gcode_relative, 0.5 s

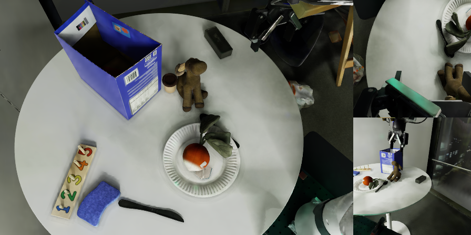R 410 -76 296, -13 9 -99, 28 96 5, 88. Camera 213 383 798, 34 -29 -89, -64 -77 1

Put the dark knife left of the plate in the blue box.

G91 G1 X1.2 Y90.5 Z-39.4 A-2.4 B3.1 C9.9 S75.0
